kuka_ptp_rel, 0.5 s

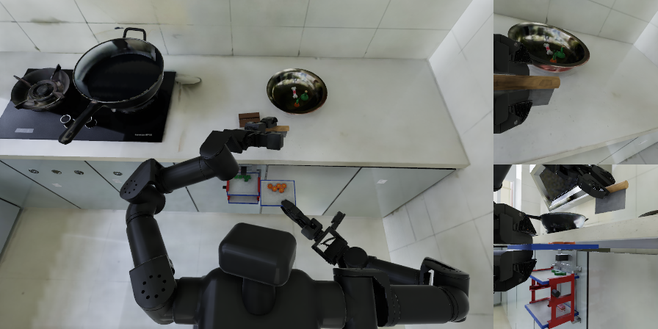R joints -13 -78 70 -131 -134 -18 34, 348 -112 -53, 69 72 1, 2 -1 -100, 7. L joints -79 29 -67 -112 7 57 -39, 587 -61 117, 60 -55 -59, -71 -2 -71, 20. Camera -13 26 961, 47 1 -88, 3 -100 0

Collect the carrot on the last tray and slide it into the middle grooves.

R: PTP_REL {A1 5.16, A2 15.31, A3 5.92, A4 8.46, A5 12.76, A6 -5.92, A7 -1.85}
R: GRIP(0.0)
L: PTP_REL {A1 -2.11, A2 1.23, A3 -1.50, A4 20.28, A5 -2.01, A6 -17.30, A7 -3.24}
L: GRIP(6.3)
